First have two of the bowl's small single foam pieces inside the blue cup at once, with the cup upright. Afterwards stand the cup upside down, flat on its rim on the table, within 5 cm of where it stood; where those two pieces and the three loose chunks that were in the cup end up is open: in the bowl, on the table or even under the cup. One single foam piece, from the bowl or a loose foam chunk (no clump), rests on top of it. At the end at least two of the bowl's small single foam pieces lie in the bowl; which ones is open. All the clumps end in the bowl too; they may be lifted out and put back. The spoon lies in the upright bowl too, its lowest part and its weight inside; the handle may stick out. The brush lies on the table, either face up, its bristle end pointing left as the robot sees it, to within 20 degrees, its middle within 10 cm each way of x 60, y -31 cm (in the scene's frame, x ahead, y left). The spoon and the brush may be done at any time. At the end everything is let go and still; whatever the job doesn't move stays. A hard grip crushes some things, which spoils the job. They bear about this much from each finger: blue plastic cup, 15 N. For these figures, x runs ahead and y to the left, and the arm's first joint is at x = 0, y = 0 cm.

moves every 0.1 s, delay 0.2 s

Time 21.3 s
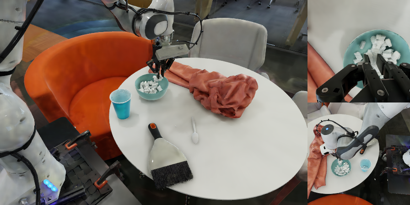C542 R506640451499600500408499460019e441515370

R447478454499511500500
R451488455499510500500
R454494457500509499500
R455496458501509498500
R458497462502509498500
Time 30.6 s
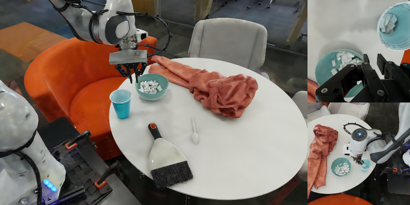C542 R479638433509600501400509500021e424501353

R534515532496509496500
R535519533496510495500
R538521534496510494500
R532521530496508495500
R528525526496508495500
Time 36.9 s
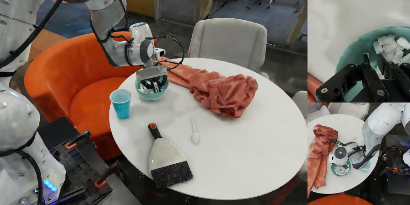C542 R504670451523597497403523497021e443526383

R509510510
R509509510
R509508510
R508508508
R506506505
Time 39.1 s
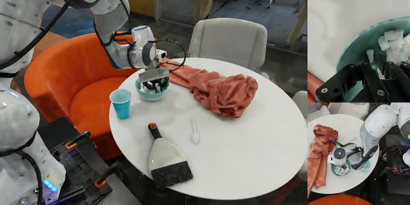C542 R507673454524597499403524496021e445530385

R498500497
R498500497499500500478
R498500498499500500478
R499500499499500500482
R500500500499500500492
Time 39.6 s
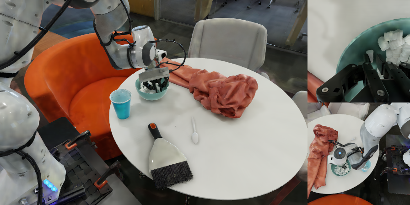C542 R506673454524597499403524496013e445529385

R500500500499500500492
R500500500499500500492
hold
hold
hold
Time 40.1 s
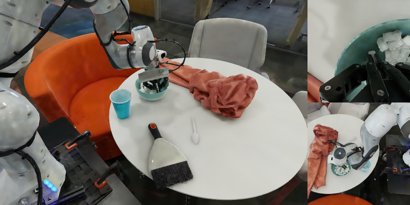C542 R506673454524597499403524496008e445529385

hold
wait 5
R498478501
R495456501
R489438499500499500492
R483429495500498501492
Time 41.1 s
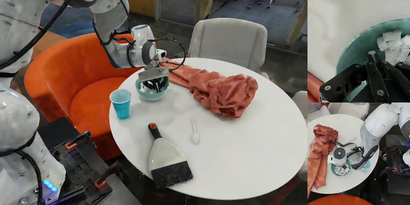C542 R506670454524597498403524495008e444526383

R478438487500491503492
R475450480499484505492
R472464472498479506492
R470472467498477507492
R468481466498476507492
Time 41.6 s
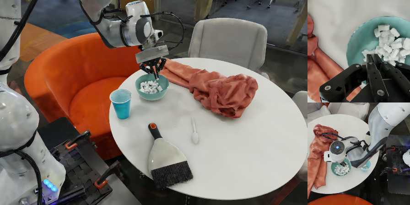C542 R502648455524597499404524484008e438516374

R468486467498476507492
R467491467498476506492
R467494467498476506492
R466496467499476506492
R466497466499476506492
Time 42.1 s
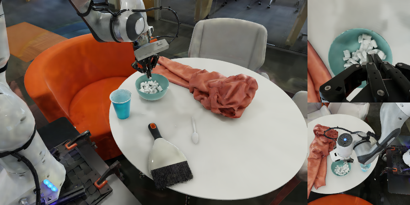C542 R493641445517599501413516453008e434508363

R466497466500476506492
R466497466500476505492
R468497467500477505492
R469496468500477505492
R471496470500477505492
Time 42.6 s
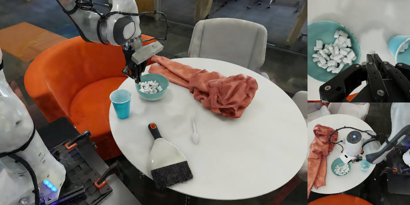C542 R479641434508600500435505424008e427503355

R473496471501479504492
R479496476501484503492
R482496479501488502492
R485496482501491502492
R487496485501493502492
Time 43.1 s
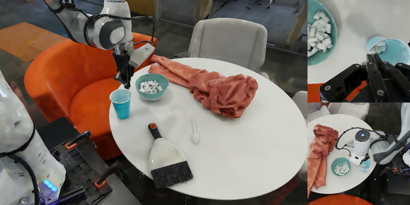C542 R470641426503600500456501410008e422500350

R489496487501495502492
R491496489502496501492
R492497490502496501492
R491497491502496501492
R491497492502497501492
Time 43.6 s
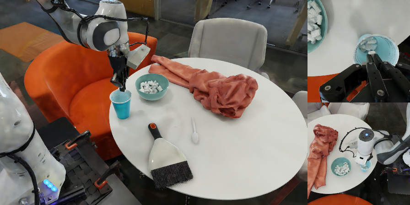C542 R466641421501600498466499406008e419499347

R493496494
R495496496
R496496498
R497497499
R497497499
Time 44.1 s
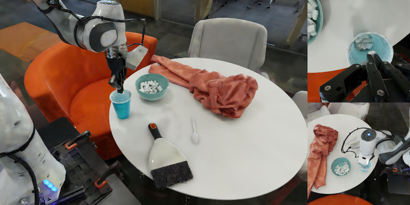C542 R464641419501600498470498405008e417498345

R498497499
R499498500
hold
hold
R500501502
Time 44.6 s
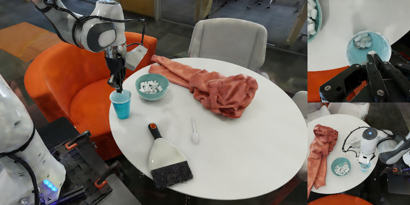C542 R463640418500600499469499405008e416498344

R500501502
R501501502
R501501502
hold
hold
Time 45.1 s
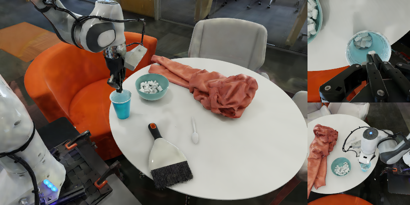C542 R463640418500600500469500405008e415498344

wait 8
R500514501
R501524501
R500531500
R501528500
R502524499
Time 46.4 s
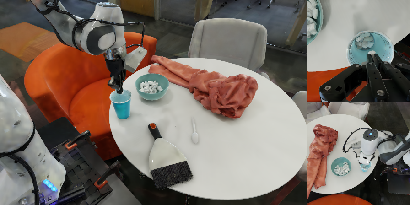C542 R463644419500600501469501405008e418499346

R504519499
R505516499
R505513499
R505512500
R505511500
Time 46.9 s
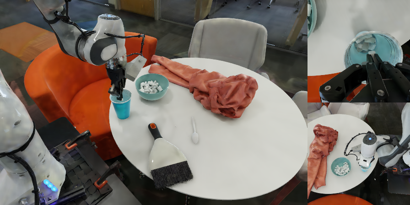C542 R462652419499600501470501405008e424501352

R505510500
R505510500
R505507501
R505505501
R505502501
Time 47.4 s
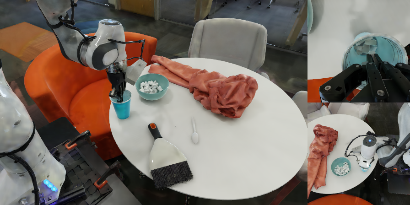C542 R462656418499600501470501405008e426502354

R505500502
R505500502
R505499502499501499514
R504500502499500499513
R503500501499500500512
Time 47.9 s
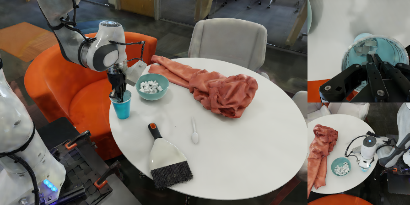C542 R462657418500600501470500405008e427502355

hold
hold
hold
hold
R499499499
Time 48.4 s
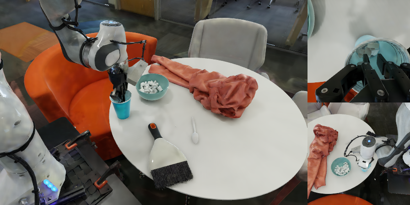C542 R464657419500600501469501405021e428503355

hold
hold
hold
hold
hold
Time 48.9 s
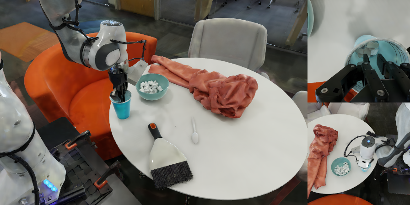C542 R463657419500600500470500405021e427502355

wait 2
R500477499
R500455499
R494447500500498495540
R486446500500496491540
R477462497499493485540
R471478493498492480540
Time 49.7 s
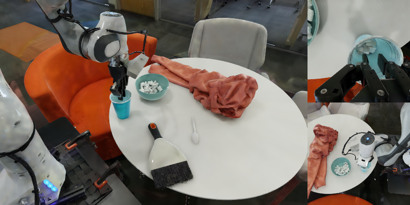C542 R464646421502600499471499404033e421500350

R469491489498492477540
R468497489498492477536
R469498492499491477527
R471498493499491477518
R474498493498491477509
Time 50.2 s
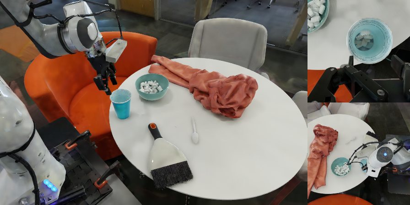C542 R454641421527596495481500402074e410498343

R476498494498491477500
R480501495498491477500
R482504496498491477500
R485513497499493477500
R487521499499496478500
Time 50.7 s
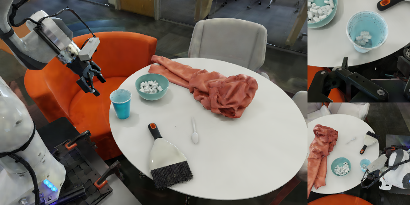C542 R446640420556583497493500400087e405498345

R491531502500498479500
R494540505500500481500
R496546505499501483500
R496548504498501487500
R496546502498501490500
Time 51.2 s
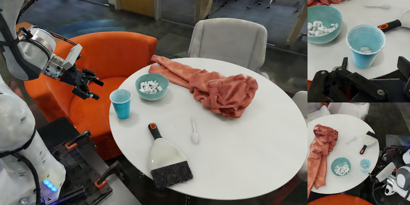C542 R446642418582557500499502400087e413502359

R495536500498501494500
R495530500498501495500
R496524500498501496500
R496521500498500496500
R496520498498500496500
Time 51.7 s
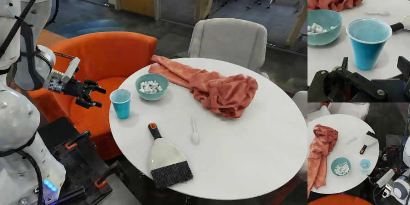C542 R448653419591542499498501400087e423516381

R496520497498500496500
R496521497498500496500
R496521497498500497500
R495518497
R495516496
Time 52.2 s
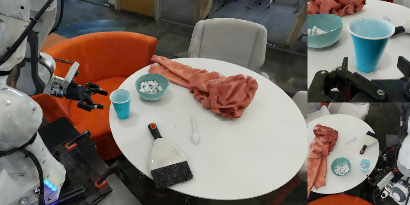C542 R449655420594534499499501400087e424522388

R495512496
R495510496
R495509496
R494510496
R495509496
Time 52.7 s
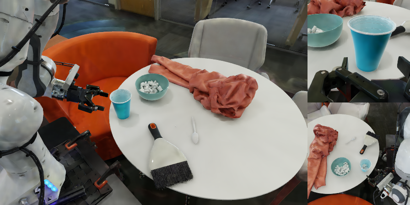C542 R449657420595532499498501400087e424526391

R496508497
R497506498
R498504499
hold
hold
